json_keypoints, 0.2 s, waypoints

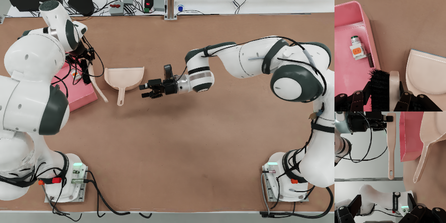R 333 157 180, -20 98 0, 1 0 -100, 86. L 502 447 167, -1 2 -100, 28 -96 -2, 53. Camera -95 21 1036, 36 1 -93, 0 -100 -1
{"right": {"points": [356.7, 39.4, 179.9, 332.6, 156.8, 233.2, 333.2, 157.1, 126.9]}, "left": {"points": [503.6, 444.9, 287.3, 512.1, 412.5, 166.5, 491.9, 482.5, 168.3]}}

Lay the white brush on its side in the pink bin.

{"right": {"points": [356.4, 40.2, 178.5, 332.4, 158.0, 230.9, 331.6, 157.3, 125.0]}, "left": {"points": [514.5, 534.2, 276.0, 521.0, 519.6, 156.0, 507.2, 548.7, 156.0]}}
